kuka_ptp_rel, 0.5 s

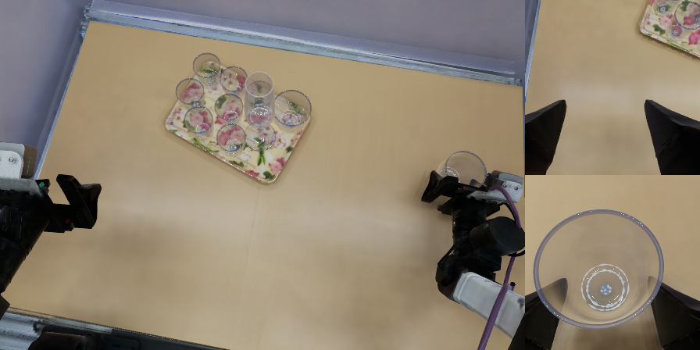R joints -15 115 41 61 -11 -2, 472 -401 41, 97 -7 -25, -7 -100 -1, 83. L joints 3 51 47 -26 -1 0, 299 327 208, 85 8 -52, 9 -100 0, 82. Camera 234 -11 757, 24 4 -97, 16 -99 0

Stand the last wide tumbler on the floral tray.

R: PTP_REL {A1 0.04, A2 0.90, A3 0.78, A4 0.13, A5 0.06, A6 0.02}
R: GRIP(82.9)
L: GRIP(83.2)
